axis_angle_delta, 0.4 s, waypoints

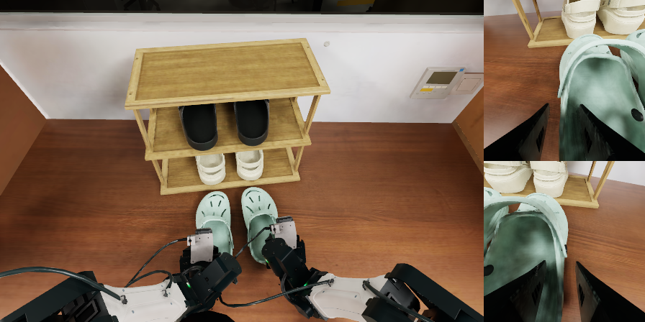R 281 -89 35, 81 7 -58, 14 -99 8, 42. L 246 129 35, 80 17 -58, 14 -99 -10, 42. Camera -11 9 786, 59 1 -80, 2 -100 0

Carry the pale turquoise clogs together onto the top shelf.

right position: 0.1 0.3 -0.2; rotation: -0.52 0.51 0.68 0.9; gripper: 4.2
left position: 0.3 -0.1 -0.1; rotation: -0.16 0.75 -0.65 0.8; gripper: 4.3
